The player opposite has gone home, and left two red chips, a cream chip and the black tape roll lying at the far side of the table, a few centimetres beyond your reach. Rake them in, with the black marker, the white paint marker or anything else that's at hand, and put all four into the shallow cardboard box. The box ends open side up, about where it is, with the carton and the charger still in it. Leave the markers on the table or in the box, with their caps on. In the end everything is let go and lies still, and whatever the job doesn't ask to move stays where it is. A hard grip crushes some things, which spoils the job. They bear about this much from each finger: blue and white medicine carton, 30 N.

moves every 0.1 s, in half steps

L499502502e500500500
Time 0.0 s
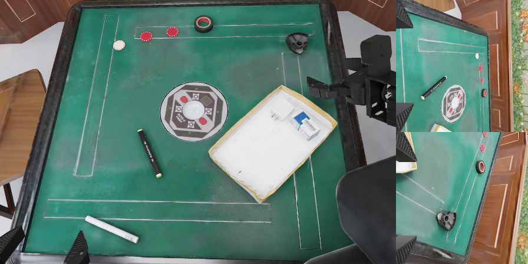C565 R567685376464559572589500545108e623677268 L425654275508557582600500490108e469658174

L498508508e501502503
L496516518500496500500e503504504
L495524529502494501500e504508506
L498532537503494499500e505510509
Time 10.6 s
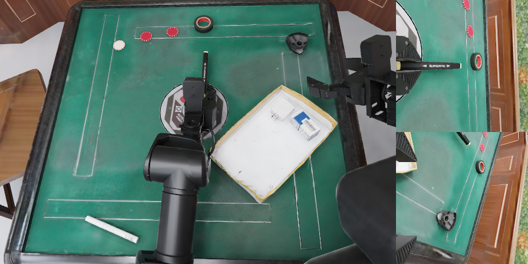C565 R567685376464559572589500545108e623677268 L494706382507554584599505489015e474677244

L612480619503552537490e497448638
L593482603500550542490e498434632
L563480591497546549490e500424623
L532478583496540556490e502414614
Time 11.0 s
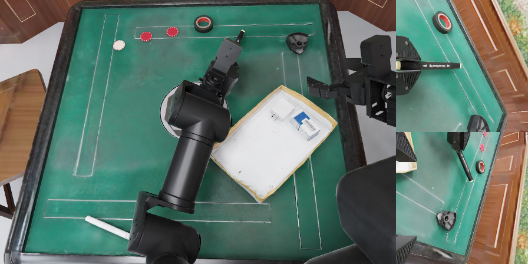C565 R567685376464559572589500545108e623677268 L510703402518559579583534456015e474664269

L498474576494534559490e504408601
L462468566491528562490e505406588
L433456559492520560490e506406573
L414444552493512558490e505410560
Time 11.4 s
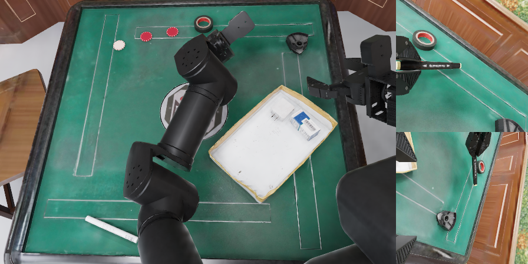C565 R567685376464559572589500545108e623677268 L501696414505569572554559440015e475647286

L403438543493506554490e507418547
L406432536494502546490e507428536
L413436526496500538490e503442526
L432448517498498528490e503456517
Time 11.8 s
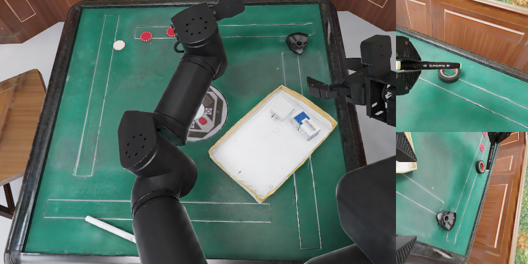C565 R567685376464559572589500545108e623677268 L484684420485571569533570436015e476634293

L460468510499498517490e504474511
L485486504498500508490e505488504
hold
hold
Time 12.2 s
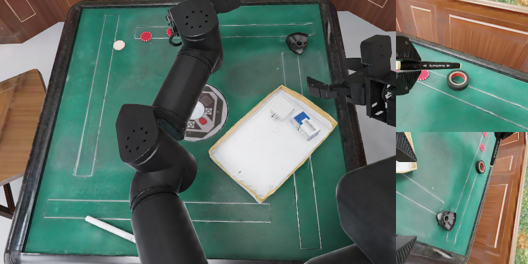C565 R567685376464559572589500545108e623677268 L480681421481570569530571436015e477631294

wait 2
L502512501
L502524501
L501534498
L499536497
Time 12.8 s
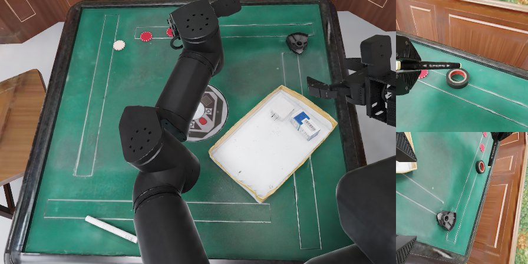C565 R567685376464559572589500545108e623677268 L480684421481570569529571436015e478632294

L499536497
L501536498
L501524498
L501522498
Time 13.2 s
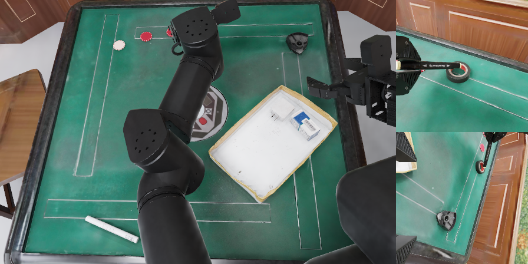C565 R567685376464559572589500545108e623677268 L480690421481570569529571436015e480633294

L501526498
L502532496e502500501
L510520489e490502498
L513502486
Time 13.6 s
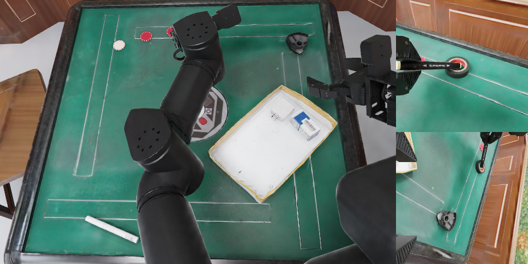C565 R567685376464559572589500545108e623677268 L481694420481570569530571436015e480633294

L525502483
L531506481
L526506481
L526508481
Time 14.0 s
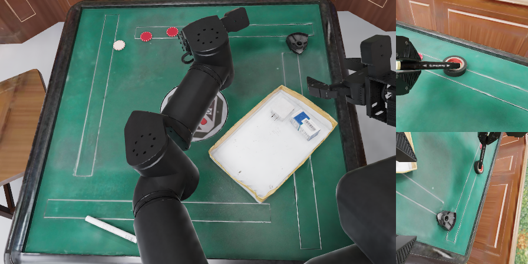C565 R567685376464559572589500545108e623677268 L486693417481570569530571436015e477636292

L527508480
L519506487
L519506487
L521504483e490498498
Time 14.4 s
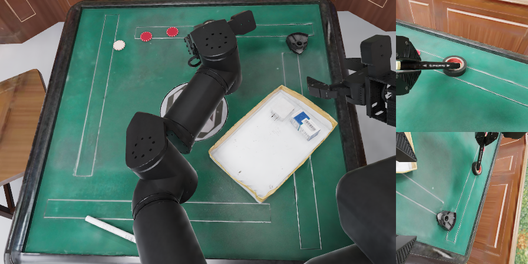C565 R567685376464559572589500545108e623677268 L490694414481570569530571436015e477637292

L527506480e490500498
L524502482
L526504481
L527506480
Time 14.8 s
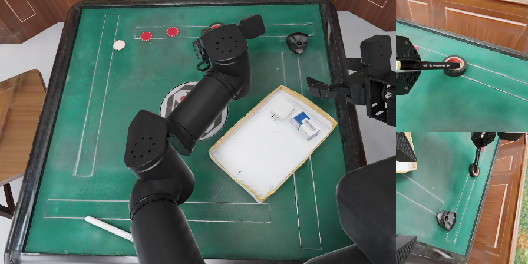C565 R567685376464559572589500545108e623677268 L494694411481570569530571436015e476638291

L527506480
L518506486
L518506486
L521506483
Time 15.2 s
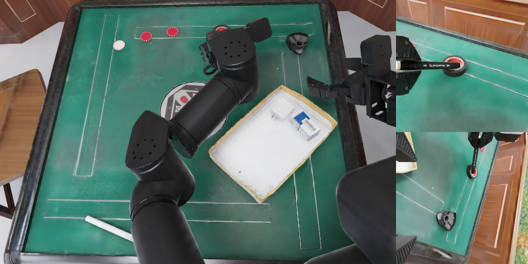C565 R567685376464559572589500545108e623677268 L498694408481570569530571436015e476639291

L527506480
L529506480
L528506482e499498502
L525506483e499496502
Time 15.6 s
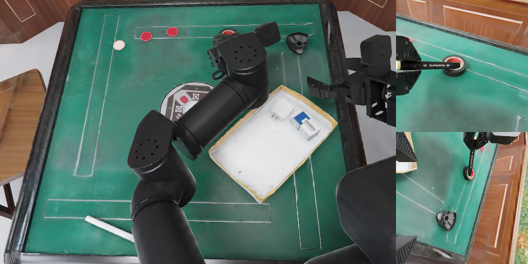C565 R567685376464559572589500545108e623677268 L503694405481570569530571436015e476640290

L523502484
L520502485
L516504490
L507494494
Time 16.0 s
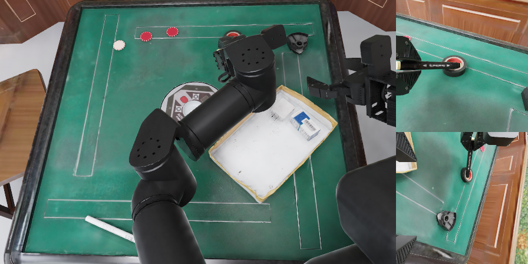C565 R567685376464559572589500545108e623677268 L506694403481570569530571436015e477639291

L502482496
L500470500
L499468502
L499468502
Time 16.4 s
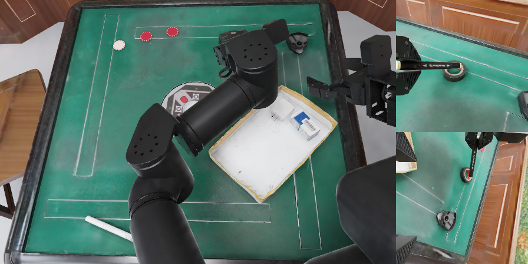C565 R567685376464559572589500545108e623677268 L507689403481570569530571436015e476637292

L498474499
L498484499
hold
hold
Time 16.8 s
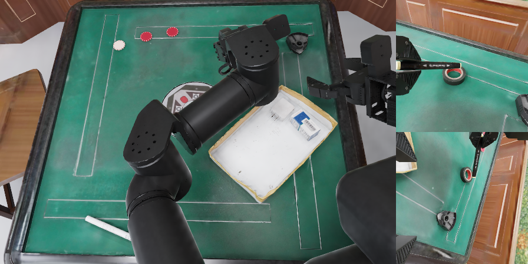C565 R567685376464559572589500545108e623677268 L507686403481570569530571436015e475635292

hold
L494504504501498498490e499504497
L479508517502498492490e494508495
L458516533503496484490e485516489
L429524544506492478490e481522484
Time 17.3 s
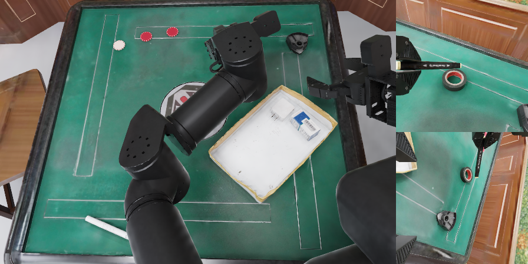C565 R567685376464559572589500545108e623677268 L502687408486570570535570438015e473637290

L407532547507490475490e476526480
L387540544510486469490e473528477
L368544538512482466490e472530474
L356548525513480467490e471530471
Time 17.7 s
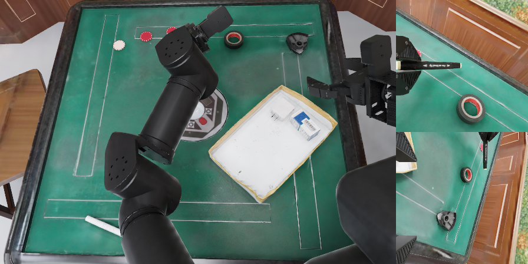C565 R567685376464559572589500545108e623677268 L480694417494565576554566447015e468642286

L351546512516478470490e472528469
L355544499517476473490e474526470
L373538489515478476490e479522475
L399532486512482484490e483516479
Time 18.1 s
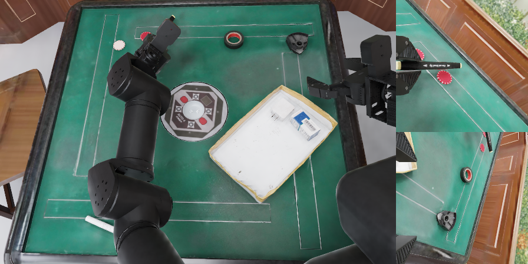C565 R567685376464559572589500545108e623677268 L454700417494557582571560464015e463647281

L437520488507488490490e491510487
L475510493503496495490e496504494
L495502497
L498504499
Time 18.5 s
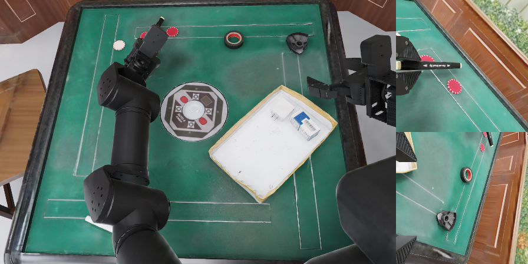C565 R567685376464559572589500545108e623677268 L448702416493555583574559468015e462648279

L499504497
hold
hold
L498504499
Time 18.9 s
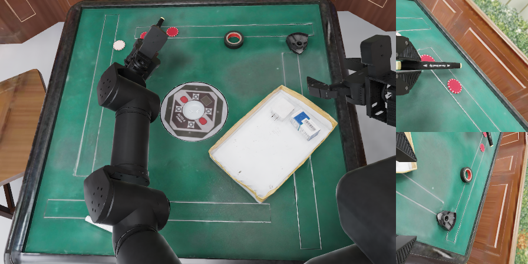C565 R567685376464559572589500545108e623677268 L448702416493555583574559468015e461648279

hold
hold
L504498502
hold
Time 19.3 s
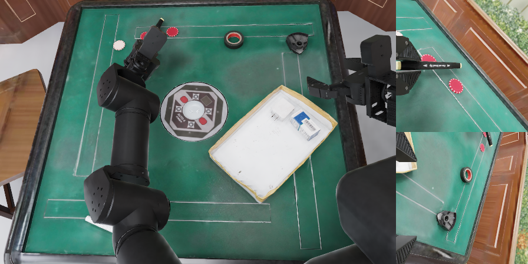C565 R567685376464559572589500545108e623677268 L448702416493555583575558468015e462648279

hold
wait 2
L498512499499500502490
L498524499
L495530497497500505490
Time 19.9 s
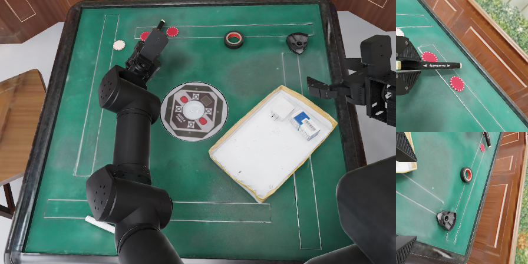C565 R567685376464559572589500545108e623677268 L448705416493555583574559467015e463648280

L495530497497502505490
L502520496
L504514495
L518512491499506502490
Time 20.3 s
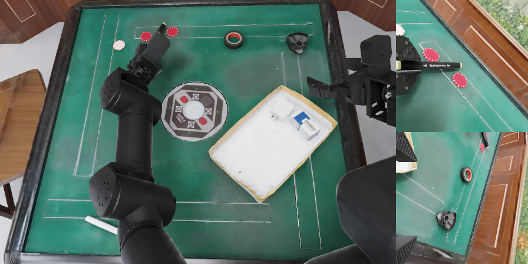C565 R567685376464559572589500545108e623677268 L449707416493555583573560466015e464648281

L526512488496514503490
L524512487496514503490
L522512486497514501490
L527512484497518501490
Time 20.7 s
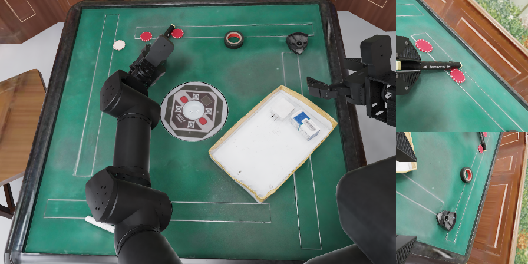C565 R567685376464559572589500545108e623677268 L454707415500555583569560460015e462649279

L517512488496512503490
L515510487496512503490
L523510484496516503490
L513510486497510501490
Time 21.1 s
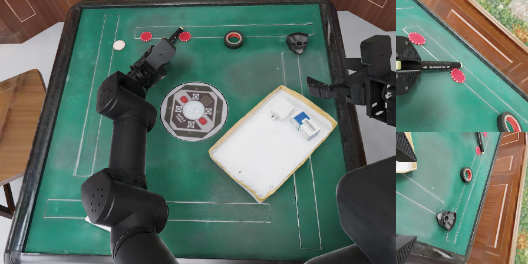C565 R567685376464559572589500545108e623677268 L458707413508556583564560453015e461649278

L516512485497512501490
L524512482496516503490e486494496
L523512480496518503490
L513510486496512505490
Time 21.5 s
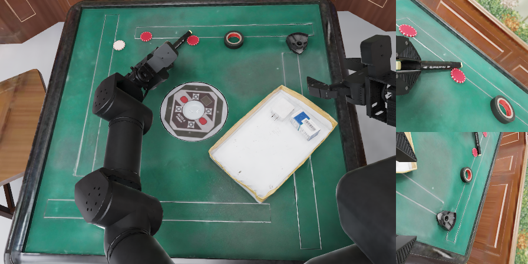C565 R567685376464559572589500545108e623677268 L463707411517556581559560446015e459648278

L512512484496510503490
L516510479496514503490
L512512484496512503490
L512512484496510503490
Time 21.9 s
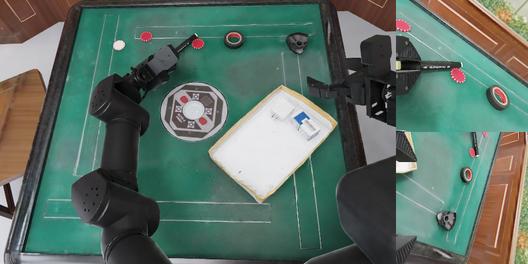C565 R567685376464559572589500545108e623677268 L465707409522557579554560442015e458648277

L516512481496510503490
L516514481497510501490
L514514480497510501490
L511514481496510503490
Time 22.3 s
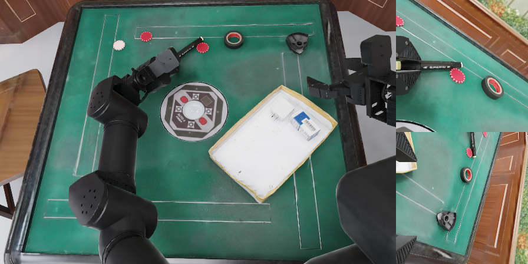C565 R567685376464559572589500545108e623677268 L469707406528557577550560438015e456648276

L511514481496510503490
L510514483496510503490
L501502489496506503490
L494490495
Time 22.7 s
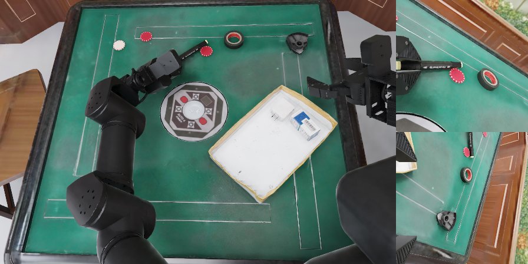C565 R567685376464559572589500545108e623677268 L471707404531558575546560435015e456647276

L494480499
L495472502
L498476504
L496488503
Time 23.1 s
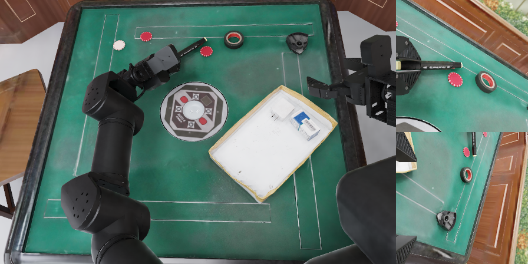C565 R567685376464559572589500545108e623677268 L470703404531559575545560434015e454647275

hold
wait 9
L482498509501492498490e500500500
L437492530504470497490e504500502
L383486547506446496490e506500505
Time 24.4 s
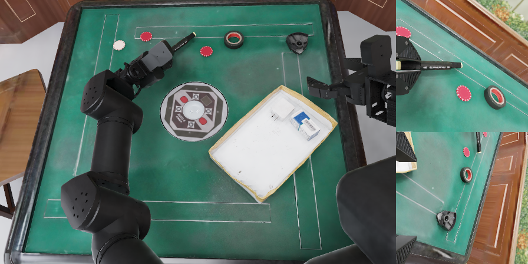C565 R567685376464559572589500545108e623677268 L460702408520557580555561443015e454646275

L351490541507434494490e508500506
L342502517504434495490e510500507
L360510497499442497490e508500506
L412510490498462499490e506500505
